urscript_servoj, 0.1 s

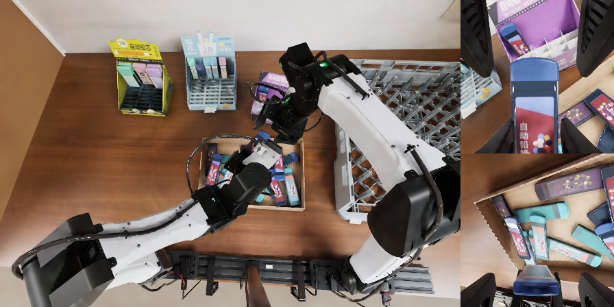R joints 24 108 96 -68 -25 48, 331 -28 174, -3 45 -89, -38 -83 -41, 61. L joints -56 82 35 15 -36 7, 296 3 147, 88 -22 -43, -40 -82 -40, 30. Camera 40 10 750, 37 9 -93, 5 -100 -7
servoj([0.4102, 1.8889, 1.6772, -1.1951, -0.4329, 0.8326]) # right
rq_move(89) # right
servoj([-0.9749, 1.4253, 0.6026, 0.2691, -0.6272, 0.1138]) # left
rq_move(173) # left

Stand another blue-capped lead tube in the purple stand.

servoj([0.4218, 1.8713, 1.6483, -1.1703, -0.4211, 0.8520]) # right
rq_move(86) # right
rq_move(195) # left
